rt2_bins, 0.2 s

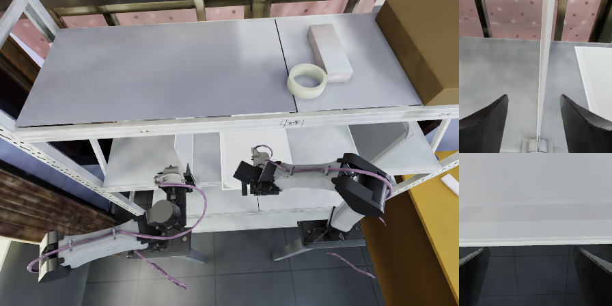R 172 -59 8, 40 -1 -92, -2 -100 0, 86. L 202 214 196, 100 4 4, 4 -100 2, 54. Camera -120 50 884, 47 -1 -88, -5 -100 -2

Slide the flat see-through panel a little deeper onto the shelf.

0 135 128 128 128 128 129 1 134 128 128 128 126 129 112
